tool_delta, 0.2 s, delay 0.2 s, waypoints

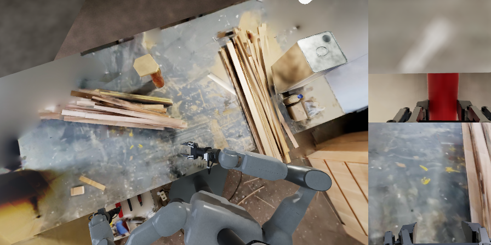R -15 949 4, -76 64 13, -1 -21 98, 58. L -531 1330 -463, 1 100 0, 93 -1 35, 34. Camera 1185, 0 98 18, 100 0 0

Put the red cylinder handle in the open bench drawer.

R500501500501500500501 L500500500500501500531
